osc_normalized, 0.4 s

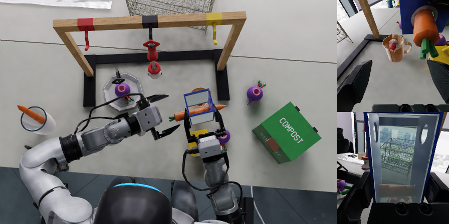R 292 -101 168, 93 33 18, 31 -94 12, 60. L 298 -28 93, 49 -81 -32, -87 -46 -17, 79. Camera 86 -43 927, 24 2 -97, 10 -100 0

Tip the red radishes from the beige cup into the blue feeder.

[-0.050, -0.184, 0.000, 0.000, 0.000, 0.001, 0.53, 0.080, -0.121, -0.156, -0.119, 0.083, 0.094, -0.99]
